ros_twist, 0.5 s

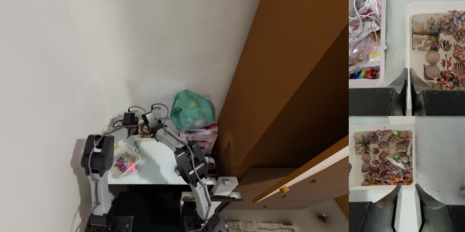R 491 41 124, 80 3 -60, 2 -100 -3, 20. L 534 195 38, 72 3 -70, 4 -100 0, 3. Camera -99 -61 866, 69 -1 -73, 0 -100 2

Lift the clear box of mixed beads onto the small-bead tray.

right_twist: {linear: {x: 0.079, y: 0.007, z: -0.058}, angular: {x: 0.00, y: 0.01, z: -0.01}}
right_gripper: {position: 0.020}
left_twist: {linear: {x: 0.000, y: 0.001, z: 0.001}, angular: {x: 0.01, y: 0.00, z: 0.01}}
left_gripper: {position: 0.000}
